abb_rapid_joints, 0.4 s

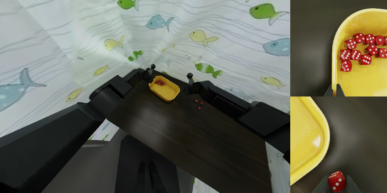R joints -27 45 50 -94 -54 -26 55, 558 -281 88, 42 7 -91, 18 -98 0, 18. L joints 47 2 -45 33 37 -19 -42, 696 -42 50, 32 -49 -81, -66 -73 18, 3. Torso joints 40. Base. Camera 217 24 598, 50 -1 -87, 0 -100 0
T_ROB_R: MoveAbsJ [-26.6,45.4,50.5,-94.2,-53.8,-26.2,54.9], vmax, fine, tool0;
T_ROB_R: g_MoveTo 17.7;
T_ROB_L: MoveAbsJ [46.9,1.8,-44.8,33.3,36.7,-19.0,-41.6], vmax, fine, tool0;
T_ROB_L: g_MoveTo 2.6;
Set_torso [40.0];
Set_base [0.0,0.0,0.0];

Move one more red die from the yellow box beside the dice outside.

T_ROB_R: MoveAbsJ [-13.8,57.1,44.6,-99.5,-60.5,-25.3,44.6], vmax, fine, tool0;
T_ROB_R: g_MoveTo 4.4;
T_ROB_L: MoveAbsJ [46.8,1.8,-44.7,33.8,36.8,-18.6,-41.6], vmax, fine, tool0;
T_ROB_L: g_MoveTo 0.0;
